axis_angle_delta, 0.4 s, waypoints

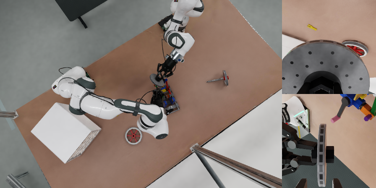R 413 -51 376, -71 46 -53, 9 -69 -72, 33. L 337 31 321, 22 -82 -53, 85 43 -30, 30. Camera 547 -258 1466, -16 9 -98, 56 83 -1

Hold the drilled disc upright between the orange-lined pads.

right position: -3.4 2.0 -2.3; rotation: -0.53 -0.51 0.68 1.0; gripper: 3.3
left position: -0.1 0.1 0.1; rotation: -0.07 -0.67 -0.74 0.2; gripper: 0.0
